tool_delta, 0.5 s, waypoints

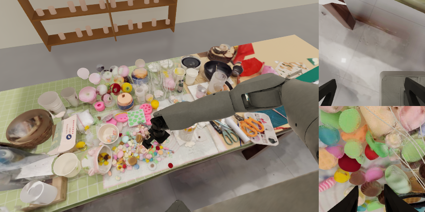R 13 838 382, -1 100 0, -72 -1 69, 33. L -341 840 -101, -28 90 32, 76 0 65, 89. Base. Head -40 54. Camera 861, 2 80 60, 100 -2 0

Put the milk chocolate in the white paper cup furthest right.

R498500504500500500501 L500500500500500500500
